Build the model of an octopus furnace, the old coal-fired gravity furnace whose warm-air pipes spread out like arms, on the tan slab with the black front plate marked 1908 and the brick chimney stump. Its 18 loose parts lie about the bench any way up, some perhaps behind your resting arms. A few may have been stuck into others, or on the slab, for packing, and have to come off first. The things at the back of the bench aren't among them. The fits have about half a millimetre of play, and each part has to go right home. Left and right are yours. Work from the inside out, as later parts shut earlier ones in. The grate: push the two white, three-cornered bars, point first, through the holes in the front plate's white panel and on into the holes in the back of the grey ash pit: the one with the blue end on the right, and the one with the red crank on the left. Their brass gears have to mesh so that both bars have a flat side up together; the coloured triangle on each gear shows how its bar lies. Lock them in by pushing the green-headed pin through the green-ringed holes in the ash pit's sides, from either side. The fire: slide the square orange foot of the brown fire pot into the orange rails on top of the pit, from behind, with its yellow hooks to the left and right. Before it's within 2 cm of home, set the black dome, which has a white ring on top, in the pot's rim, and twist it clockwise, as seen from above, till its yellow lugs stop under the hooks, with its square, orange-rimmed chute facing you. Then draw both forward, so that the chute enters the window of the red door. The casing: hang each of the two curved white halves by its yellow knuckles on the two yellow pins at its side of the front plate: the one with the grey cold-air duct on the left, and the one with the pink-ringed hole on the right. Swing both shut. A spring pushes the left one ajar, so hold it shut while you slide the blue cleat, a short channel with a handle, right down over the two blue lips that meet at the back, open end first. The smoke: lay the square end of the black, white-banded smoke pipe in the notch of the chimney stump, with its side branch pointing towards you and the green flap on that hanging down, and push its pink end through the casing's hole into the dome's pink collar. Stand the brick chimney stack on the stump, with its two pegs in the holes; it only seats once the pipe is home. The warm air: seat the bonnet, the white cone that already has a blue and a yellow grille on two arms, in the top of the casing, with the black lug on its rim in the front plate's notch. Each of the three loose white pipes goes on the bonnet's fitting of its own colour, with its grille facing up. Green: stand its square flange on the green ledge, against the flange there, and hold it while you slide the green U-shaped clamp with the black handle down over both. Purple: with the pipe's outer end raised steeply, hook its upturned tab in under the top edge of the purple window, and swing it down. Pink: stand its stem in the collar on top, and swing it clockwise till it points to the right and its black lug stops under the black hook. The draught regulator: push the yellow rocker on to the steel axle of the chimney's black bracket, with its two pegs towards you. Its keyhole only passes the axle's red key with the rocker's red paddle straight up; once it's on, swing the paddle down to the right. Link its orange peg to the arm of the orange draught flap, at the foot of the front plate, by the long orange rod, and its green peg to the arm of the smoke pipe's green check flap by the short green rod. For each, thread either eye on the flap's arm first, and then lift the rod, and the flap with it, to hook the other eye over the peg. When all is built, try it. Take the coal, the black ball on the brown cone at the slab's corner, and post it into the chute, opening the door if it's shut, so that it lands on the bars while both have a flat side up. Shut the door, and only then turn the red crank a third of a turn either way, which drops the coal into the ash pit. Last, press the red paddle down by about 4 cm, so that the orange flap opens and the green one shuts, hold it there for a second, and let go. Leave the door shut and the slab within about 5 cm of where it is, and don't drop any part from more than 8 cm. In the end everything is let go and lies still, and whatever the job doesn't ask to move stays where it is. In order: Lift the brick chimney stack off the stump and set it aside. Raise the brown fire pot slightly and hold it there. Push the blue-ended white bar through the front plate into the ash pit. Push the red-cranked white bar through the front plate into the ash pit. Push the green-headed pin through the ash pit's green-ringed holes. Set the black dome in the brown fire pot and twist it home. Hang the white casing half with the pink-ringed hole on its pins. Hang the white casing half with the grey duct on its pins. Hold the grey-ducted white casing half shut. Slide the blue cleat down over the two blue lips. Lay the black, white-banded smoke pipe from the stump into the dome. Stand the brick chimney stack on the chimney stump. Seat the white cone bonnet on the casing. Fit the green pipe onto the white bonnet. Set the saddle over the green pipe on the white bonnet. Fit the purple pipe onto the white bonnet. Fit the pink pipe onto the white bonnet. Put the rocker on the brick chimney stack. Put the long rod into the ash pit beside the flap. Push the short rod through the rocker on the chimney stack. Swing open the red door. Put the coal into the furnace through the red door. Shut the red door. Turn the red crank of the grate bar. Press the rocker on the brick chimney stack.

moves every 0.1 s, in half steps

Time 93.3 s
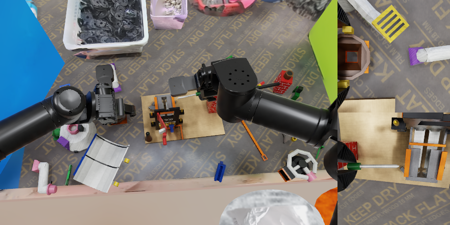C566 R533690357496596527479472594012e594618282 L460708344497597526599500513089e402626274

R501532508490506503490
R496534506490506503490
R496536504488506503490
R498528504490506503490
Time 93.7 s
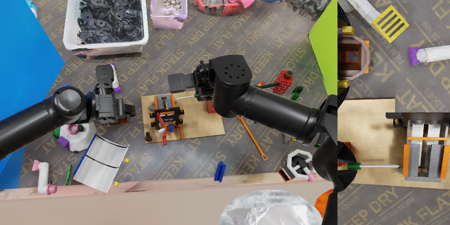C566 R533696358495598521483479596012e589621283 L460708344497597526599500513089e402626274

R500522506492506502490
R498518502494504502490
R498516500
R500516500496502500490
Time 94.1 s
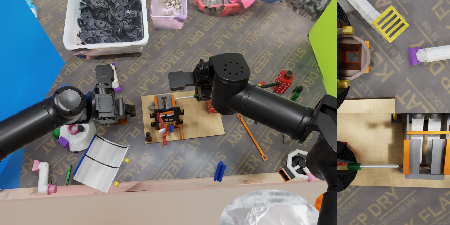C566 R532699359495598517487482597012e587623284 L460708344497597526599500513089e402626274

R498516502494502500490
R500514500
R500512500496502500490
R500508498
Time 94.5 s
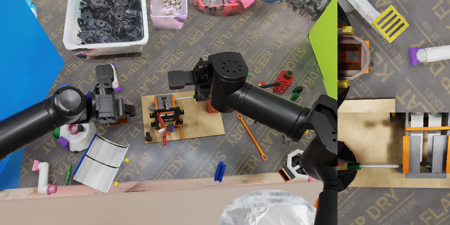C566 R532701360494599515488485598012e585624285 L460708344497597526599500513089e402626274

R500506498
R500504498
R500504498
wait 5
R496500498
R492498499
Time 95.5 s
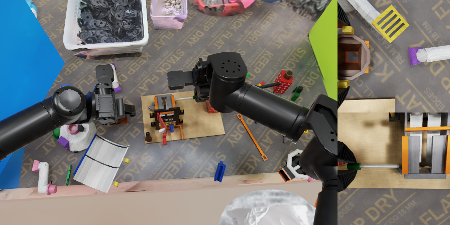C566 R532702360494599514488485598012e584624285 L460708344497597526599500513089e402626274

R488498497
R494498498
hold
R494498500
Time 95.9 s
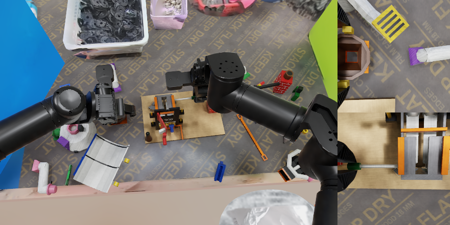C566 R531702359495599514488485598012e584624285 L460708344497597526599500513089e402626274

R490498501
R486498499
R492498501
R490498501
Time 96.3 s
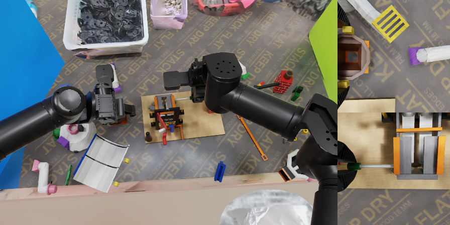C566 R529702359495599514488486598012e582624286 L460708344497597526599500513089e402626274

R488498499
R486498499
R490500501
R490500501
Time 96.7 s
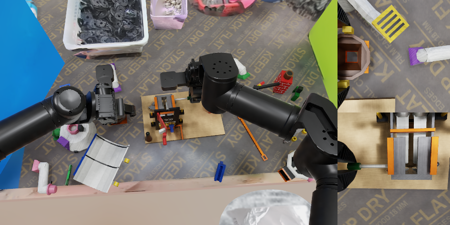C566 R527702359495599514488486598012e581625286 L460708344497597526599500513089e402626274

R490500499
R488498499
R492498501
R490500501
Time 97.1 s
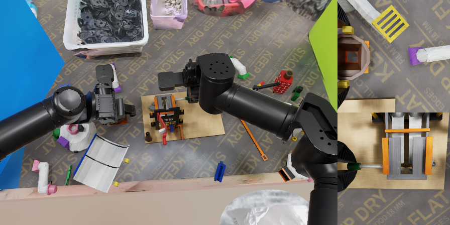C566 R525702359495599514488486598012e580625286 L460708344497597526599500513089e402626274

R488500501
R488500499
R492498501
R492498501
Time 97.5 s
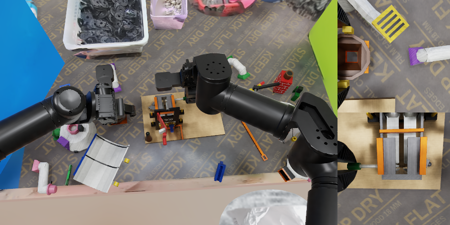C566 R523702358495599514488486598012e578625287 L460708344497597526599500513089e402626274

R490498501
R488500501
R492500501
R492500501
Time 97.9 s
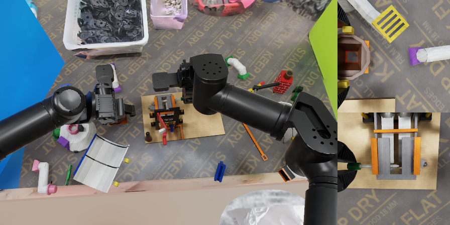C566 R521702358494599514488486598012e577625287 L460708344497597526599500513089e402626274

R492498501
R488498499
R492498501
R490500501
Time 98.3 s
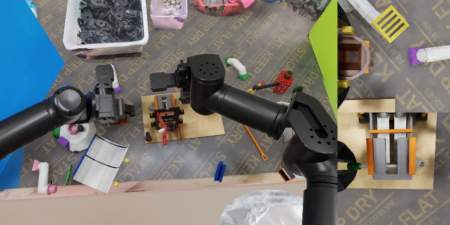C566 R519702358495599514488486598012e576625287 L460708344497597526599500513089e402626274

R490500501
R488500499
R492498501
R492498501
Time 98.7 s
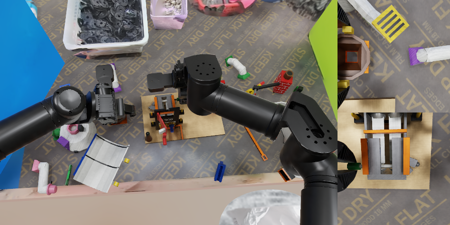C566 R517702358495599514488486598012e574625287 L460708344497597526599500513089e402626274

R490500501
R488500501
R492500501
R494498500
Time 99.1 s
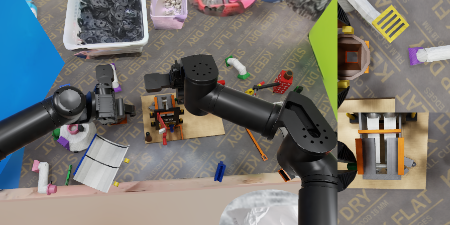C566 R515702357495599514488486598012e572625288 L460708344497597526599500513089e402626274

R492498501
R488498499
R492500501
R496500500
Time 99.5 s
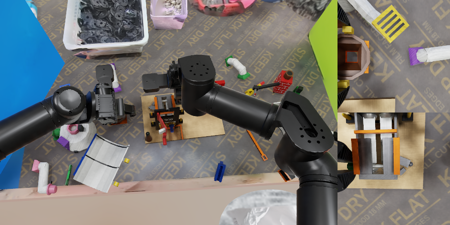C566 R514702357495599514488486598012e571625288 L460708344497597526599500513089e402626274

hold
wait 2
R498498502500500500516
R500498502500500500516
R500498500500500500514
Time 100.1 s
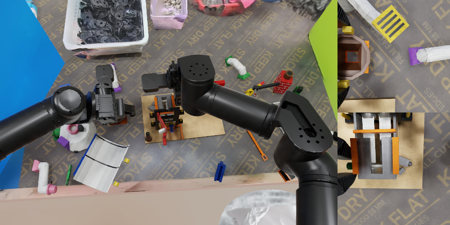C566 R513702357495599514488486598023e571625288 L460708344497597526599500513089e402626274

R500500500500500500506
hold
hold
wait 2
R502488500
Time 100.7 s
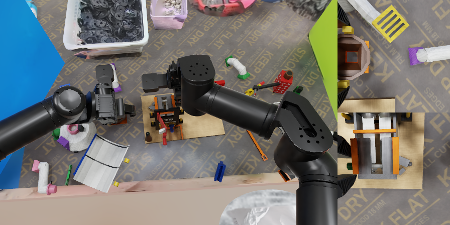C566 R514701357495599514488486598026e571625288 L460708344497597526599500513089e402626274

R502478498
R502458496
R501444492
R502460496
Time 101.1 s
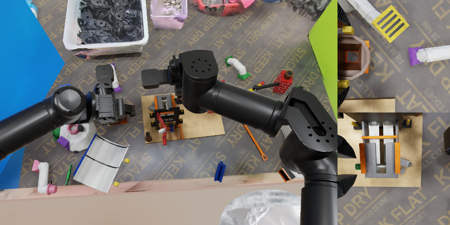C566 R514694356494599514488486598026e573621288 L460708344497597526599500513089e402626274

R500484500
hold
hold
R519486489502498496500 L512484507
R539472478501496492500 L527466514
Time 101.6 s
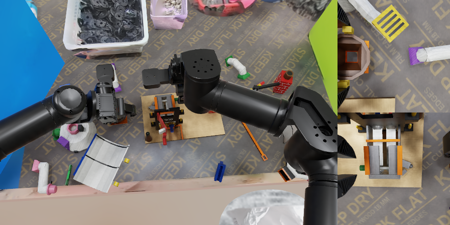C566 R516691355496599514487486598026e576619287 L461706345497597525599500513089e404625275

R564450468501494488500 L550440531
R577438457501492486500 L563428540
R576448461503492486500 L563436542
R564464466503492488500 L552454537
